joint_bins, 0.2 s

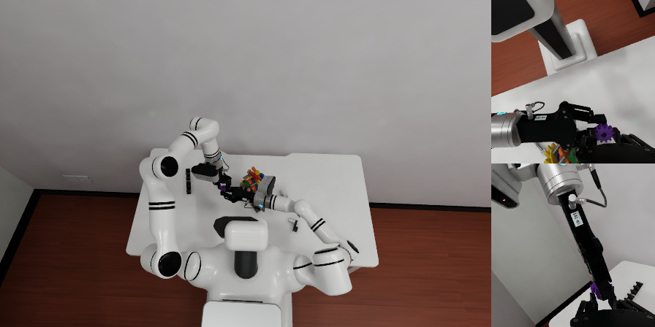R joints 20 107 62 92 101 -36 137, 336 105 283, 27 94 -19, 81 -33 -48, 23. L joints -107 -70 9 -50 -155 83 -7, 349 110 303, -19 -13 -97, 28 94 -19, 32. Camera -157 -18 1373, 50 3 -87, 4 -100 -2

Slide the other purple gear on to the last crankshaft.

127 128 126 130 126 130 131 0 128 128 128 128 128 128 128 0
